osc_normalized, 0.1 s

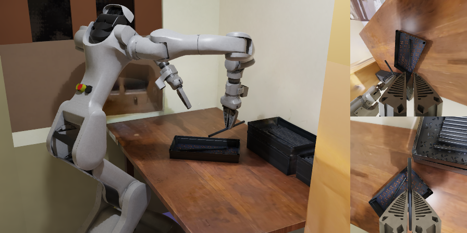R 474 -294 157, 7 11 -99, -19 -97 -12, 10. L 468 -46 215, 2 -64 -77, 63 61 -49, 22. Base. Camera -1151 -1239 888, 74 58 -34, 62 -78 0

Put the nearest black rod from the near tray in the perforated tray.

[-0.022, 0.060, -0.047, 0.014, 0.002, -0.110, 1.00, 0.000, 0.000, 0.000, 0.000, 0.000, 0.000, 0.62, 0.000, 0.000, 0.000]
